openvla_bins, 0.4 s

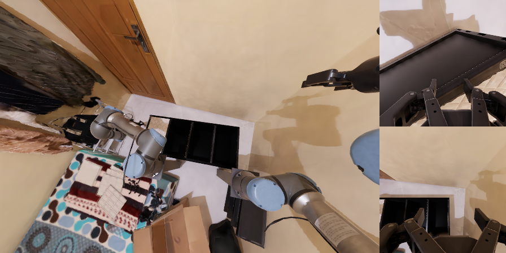R 420 -132 346, 16 -17 97, 98 15 -14, 88. L -606 4 1413, 47 16 87, 47 -88 -9, 50. Camera 1598, -10 -33 -94

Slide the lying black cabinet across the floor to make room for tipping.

128 128 128 128 128 128 255 136 128 125 167 132 167 198
